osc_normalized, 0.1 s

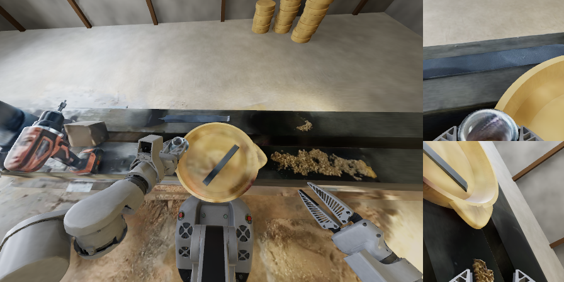R 274 -302 110, 85 39 -35, 50 -40 77, 32. L 437 160 96, 76 -11 -64, -15 -99 -1, 47. Base. Camera 215 3 563, 45 4 -89, 4 -100 -2

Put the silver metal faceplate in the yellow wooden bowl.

[0.000, 0.000, 0.000, 0.000, 0.000, 0.000, 0.45, 0.016, -0.097, -0.007, 0.000, 0.007, -0.051, 0.97, 0.000, 0.000, 0.000]
